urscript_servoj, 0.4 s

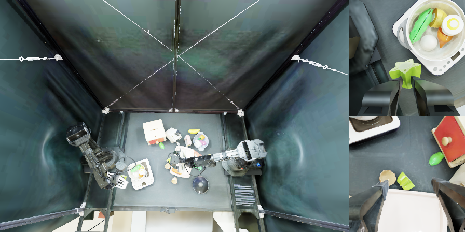R joints 8 2 29 -49 23 50, -6 4 143, 20 68 -71, 98 -9 18, 62. L joints -56 -25 45 11 76 -128, -137 335 141, 19 -11 -98, -39 -92 2, 12. Camera -206 11 1261, 43 -1 -90, 1 -100 2
servoj([0.1373, 0.0388, 0.4985, -0.8566, 0.4037, 0.8723]) # right
rq_move(0) # right
servoj([-0.9843, -0.4367, 0.7788, 0.1997, 1.3274, -2.2258]) # left
rq_move(208) # left

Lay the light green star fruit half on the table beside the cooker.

servoj([-1.1106, -0.3839, 0.9543, 0.1999, 1.1265, -2.2799]) # left
rq_move(228) # left
